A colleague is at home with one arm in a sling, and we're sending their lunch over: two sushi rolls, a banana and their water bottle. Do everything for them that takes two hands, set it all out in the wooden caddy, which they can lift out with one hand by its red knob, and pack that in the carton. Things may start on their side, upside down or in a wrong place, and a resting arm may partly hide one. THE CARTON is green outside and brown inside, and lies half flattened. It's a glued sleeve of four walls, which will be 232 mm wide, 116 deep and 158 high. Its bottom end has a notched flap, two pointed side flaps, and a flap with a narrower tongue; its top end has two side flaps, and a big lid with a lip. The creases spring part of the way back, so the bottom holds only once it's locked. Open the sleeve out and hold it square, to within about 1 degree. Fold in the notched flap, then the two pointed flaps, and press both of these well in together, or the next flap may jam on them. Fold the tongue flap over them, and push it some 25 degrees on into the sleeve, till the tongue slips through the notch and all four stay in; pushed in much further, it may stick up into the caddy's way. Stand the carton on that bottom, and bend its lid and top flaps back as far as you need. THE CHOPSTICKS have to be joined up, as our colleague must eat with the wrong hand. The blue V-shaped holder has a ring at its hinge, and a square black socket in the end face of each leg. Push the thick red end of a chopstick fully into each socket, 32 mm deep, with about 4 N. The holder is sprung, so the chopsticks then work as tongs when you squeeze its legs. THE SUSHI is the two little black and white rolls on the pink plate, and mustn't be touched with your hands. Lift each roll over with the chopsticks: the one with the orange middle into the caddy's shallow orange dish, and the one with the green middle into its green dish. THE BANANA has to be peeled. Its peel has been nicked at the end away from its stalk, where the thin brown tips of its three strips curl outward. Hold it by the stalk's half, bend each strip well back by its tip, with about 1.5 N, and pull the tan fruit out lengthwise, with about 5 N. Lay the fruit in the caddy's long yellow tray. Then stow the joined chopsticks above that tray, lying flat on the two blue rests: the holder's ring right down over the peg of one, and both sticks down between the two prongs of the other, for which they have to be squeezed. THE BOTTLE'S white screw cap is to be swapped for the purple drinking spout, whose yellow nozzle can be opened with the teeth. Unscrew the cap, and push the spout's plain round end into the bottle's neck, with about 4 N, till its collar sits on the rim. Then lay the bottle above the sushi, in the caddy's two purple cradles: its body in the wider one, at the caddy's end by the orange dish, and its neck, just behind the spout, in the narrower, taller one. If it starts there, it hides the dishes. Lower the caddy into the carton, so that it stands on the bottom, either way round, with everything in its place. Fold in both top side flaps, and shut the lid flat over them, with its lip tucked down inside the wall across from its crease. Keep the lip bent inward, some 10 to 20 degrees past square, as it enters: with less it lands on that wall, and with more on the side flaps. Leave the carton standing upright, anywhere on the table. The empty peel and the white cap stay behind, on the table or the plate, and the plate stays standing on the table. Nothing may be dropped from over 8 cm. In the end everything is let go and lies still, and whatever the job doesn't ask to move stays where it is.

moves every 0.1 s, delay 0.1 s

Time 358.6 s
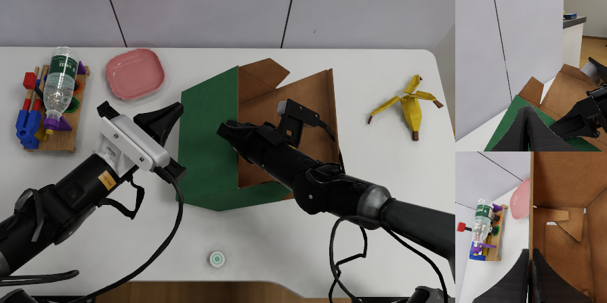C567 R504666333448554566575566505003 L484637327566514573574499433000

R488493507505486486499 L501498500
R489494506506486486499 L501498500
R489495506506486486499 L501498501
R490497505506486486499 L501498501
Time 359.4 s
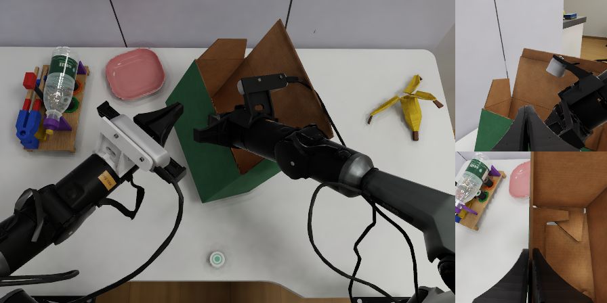C567 R497666337447565554585537538003 L484637327566514573574499433000

R494504502506486486499 L501498501
R495506501506486486499 L501498501
R495507501505486487499 L501498500
R496510500505486487499 L501498501
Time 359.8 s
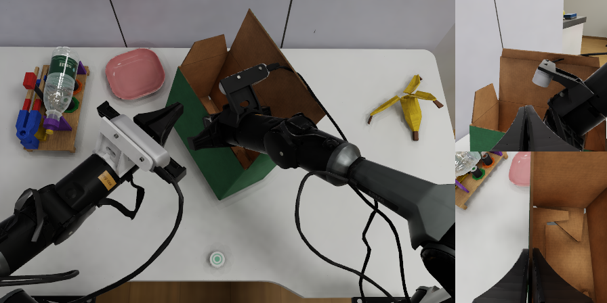C567 R495669338449570550582522552003 L484637327566514573574499433000

R496512499505486487499 L501498500
R498507499504491491499 L501498500
R499507499503493492499
R500507499503494494499 L501498501
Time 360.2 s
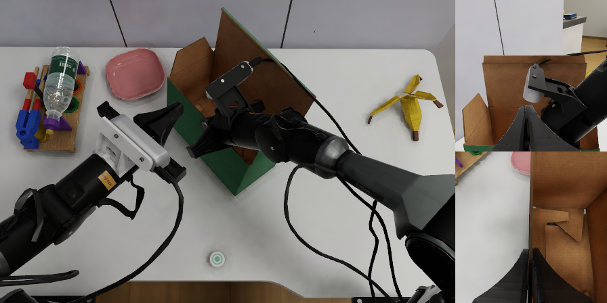C567 R494673339453575547576508564003 L484637327566514573574499433000

R499507499502494494499 L501498501
R499505498502495496499
R500506498501496496499
R500506498501496496499 L501498500
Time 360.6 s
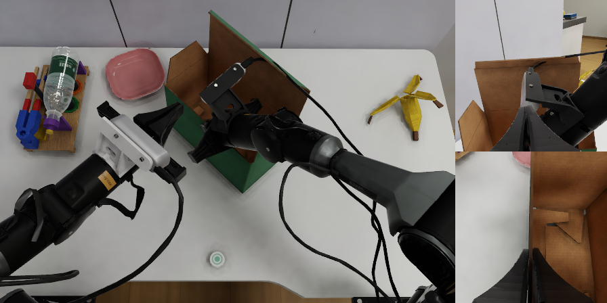C567 R493675339454576546572502569003 L484637327566514573574499433000

R500507498501496496499
R500508498501496496499
R501506498500498497499
R501504498
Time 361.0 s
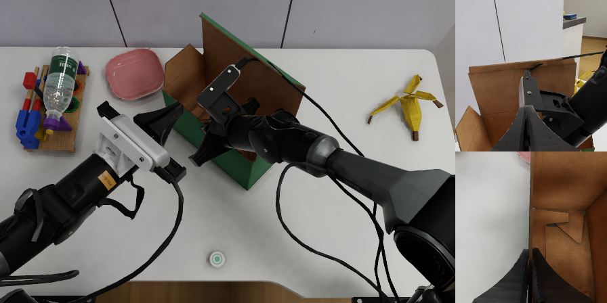C567 R493677339455577546568496573003 L484636327567514573574499433000

R501503498
R501503498
R501503497
R501503497
R501503497
R501503497
R501503497
R501503497
R501502497
R501502497
R501502498
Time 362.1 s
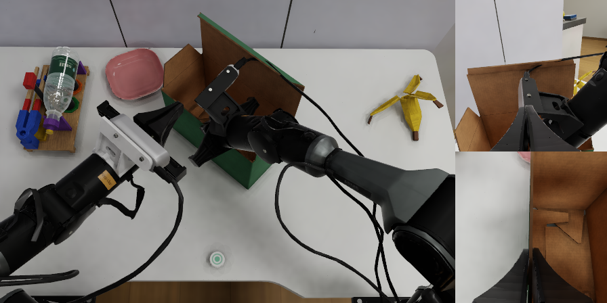C567 R493677340455576546569496573003 L485636327567514573574499433000

R501502498
R501502498
R501502498
R501503497
R501502497
R501502498
R501502497
R501503497
R501502498
R501502498
R501503497
R501502497
R501502498 L503498515500502500500
R501503498 L506495529501504499500
R501502497 L510494538501507499500
R501502497 L509497527501507500500
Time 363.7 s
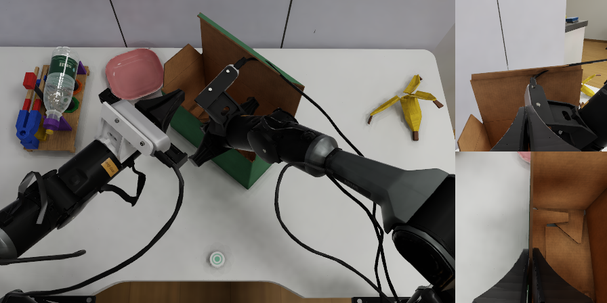C567 R493677340455577546569496573003 L486634335568512572573499431000

R501502497 L509497527500507500500
R501503498 L509497532500507500500
R501503497 L510495538500508499500
R501502498 L508498528500507499500
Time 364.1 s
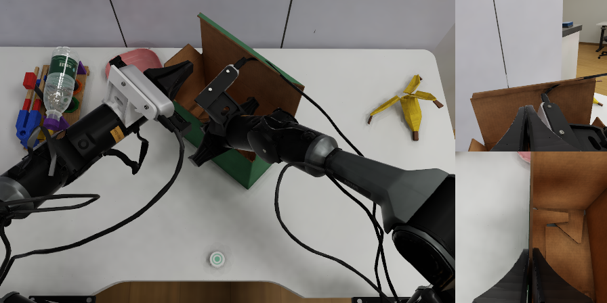C567 R493677340455577546569496573003 L489632346573510567568499426000

R501502498 L508498528500507500500
R501502498 L508498532500507500500
R501502498 L510496538500508500500
R501502497 L507499528500506500500
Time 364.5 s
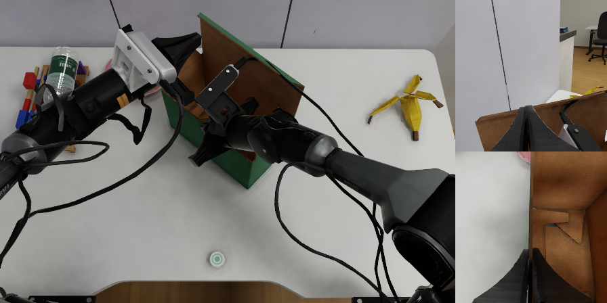C567 R493677340455577546569496573003 L491630358579508561562499421000

R501502498 L507501528500506500500
R501502498 L508502532500506500500
R501502498 L510502536500507500500
R501502498 L509514528499505500500
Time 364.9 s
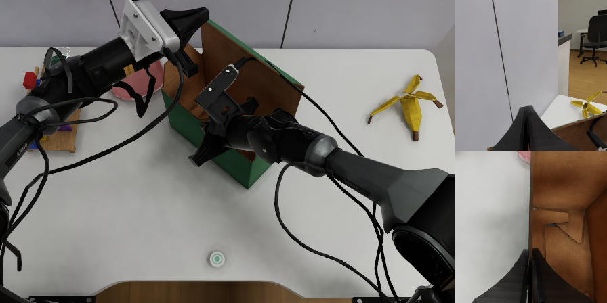C567 R493677340455577546569496573003 L494629369583506556556500417000

R501502498 L509524518
R501502498 L505527508498501502500
R501502498 L502524504498499503500
R501502498 L500519501498499502500
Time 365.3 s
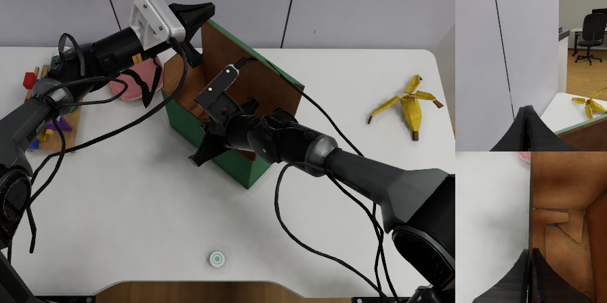C567 R493677340455577546569496573003 L496635373584507554554500416000

R501502498 L500525501497499503500
R501502498 L499529501495499504500
R501502498 L499532501494499504500
R501502498 L499535501493498504500
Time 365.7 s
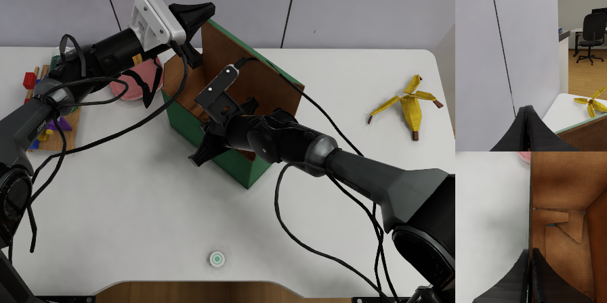C567 R493677340455577546569496573003 L496635373584506554554502416000

R501502498 L499535501493498504500
R501502498 L498537502492498505500
R501501499 L498540502492498506500
L498543502491498506500
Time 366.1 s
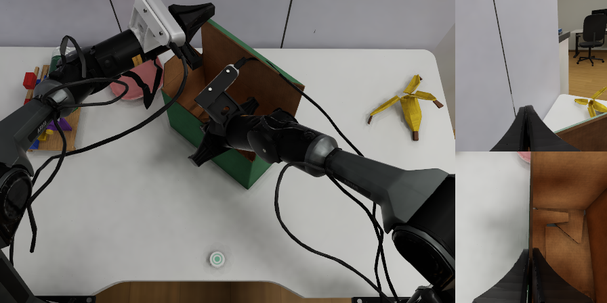C567 R493677340455577546569496573003 L495635373584505554554503416000

L498545502491498507500
L498545503490498506500
L498545503490498506500
L498545503490498506500
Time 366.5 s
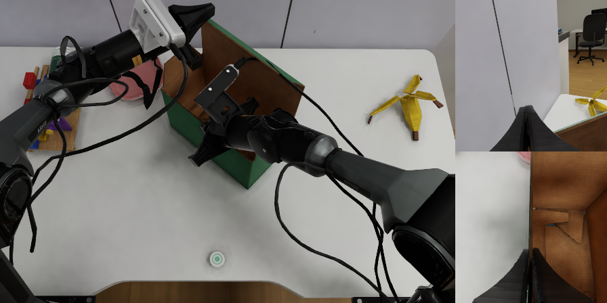C567 R493677340455577546569496573003 L495635373584504554554504416000

L498545503490498506500
L498545503490498507500
L498545503490497507500
L498545503490497506500
L498545503490498507500
